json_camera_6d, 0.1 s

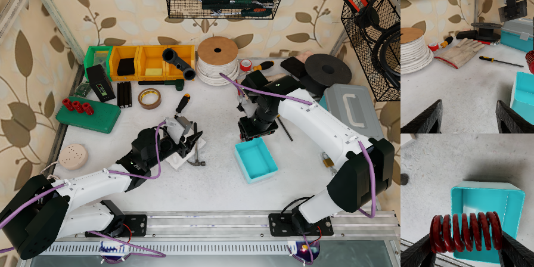R 163 8 770, -12 45 89, 93 -27 26, 50. L -18 -15 765, 74 -49 46, 66 65 -38, 47. Camera 840, -4 -48 -87
{"right": {"position": [0.163, 0.008, 0.770], "rotation": [-0.351, -0.855, 0.383, 0.929, -0.266, 0.256], "gripper": 0.050}, "left": {"position": [-0.018, -0.015, 0.765], "rotation": [0.111, -0.588, -0.801, 0.659, 0.647, -0.383], "gripper": 0.047}}

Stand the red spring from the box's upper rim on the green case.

{"right": {"position": [0.117, -0.016, 0.752], "rotation": [-0.450, -0.785, 0.427, 0.791, -0.128, 0.598], "gripper": 0.040}, "left": {"position": [-0.018, -0.015, 0.764], "rotation": [0.110, -0.587, -0.802, 0.659, 0.647, -0.383], "gripper": 0.048}}
